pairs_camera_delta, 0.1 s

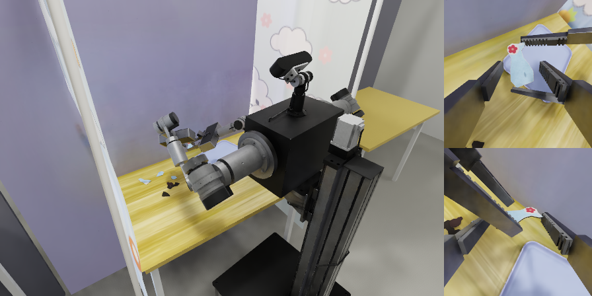R -162 -15 1417, -78 30 54, 23 -67 71, 62. L -173 -17 1403, 31 22 93, 94 -20 -26, 44. Camera 940, 0 -83 -56

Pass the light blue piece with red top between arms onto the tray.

R: position x=+1 y=+1 z=+2 grip=-8 | L: position x=+0 y=+0 z=+0 rotation rx=+0.0 ry=+0.1 rz=+0.0 grip=-1
